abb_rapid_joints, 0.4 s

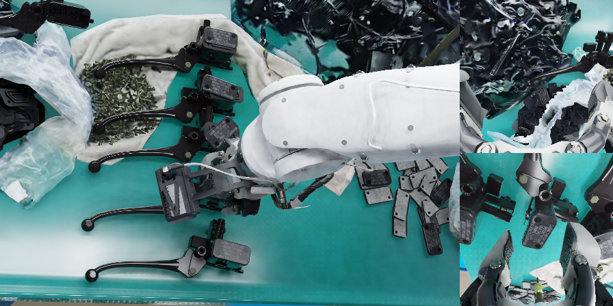R joints -153 77 120 -101 -7 -15 34, 350 -138 80, -1 0 -100, 99 13 -1, 56. L joints 70 -76 -84 -105 72 0 -61, 556 240 226, 79 -14 -59, -17 -99 0, 120. Camera 152 186 858, 28 -39 -88, -13 -92 36
T_ROB_R: MoveAbsJ [-153.3,76.6,119.9,-100.7,-7.4,-14.8,33.7], vmax, fine, tool0;
T_ROB_R: g_MoveTo 55.8;
T_ROB_L: MoveAbsJ [69.5,-76.0,-84.5,-104.8,71.9,-0.1,-61.0], vmax, fine, tool0;
T_ROB_L: g_MoveTo 120.2;

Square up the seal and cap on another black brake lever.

T_ROB_R: MoveAbsJ [-150.9,79.8,115.9,-101.8,-54.2,-30.0,10.2], vmax, fine, tool0;
T_ROB_R: g_MoveTo 91.6;
